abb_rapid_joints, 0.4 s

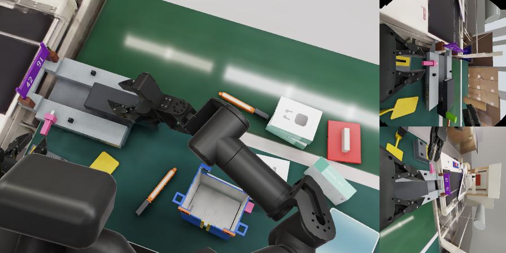R joints -50 -41 64 -117 -50 35 17, 412 110 203, 16 87 -48, 98 -17 1, 50. L joints 74 32 10 -142 28 2 19, 243 302 98, 87 1 -50, 1 -100 -1, 41. Camera 51 -217 1200, 32 11 -94, 34 -94 0
T_ROB_R: MoveAbsJ [-49.5,-41.3,63.5,-117.0,-50.1,35.0,16.9], vmax, fine, tool0;
T_ROB_R: g_MoveTo 50.2;
T_ROB_L: MoveAbsJ [73.7,31.9,10.1,-141.6,28.1,2.2,18.8], vmax, fine, tool0;
T_ROB_L: g_MoveTo 40.8;

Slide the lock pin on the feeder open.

T_ROB_R: g_MoveTo 50.1;
T_ROB_L: MoveAbsJ [68.4,32.8,8.8,-139.6,29.3,4.8,19.4], vmax, fine, tool0;
T_ROB_L: g_MoveTo 41.2;
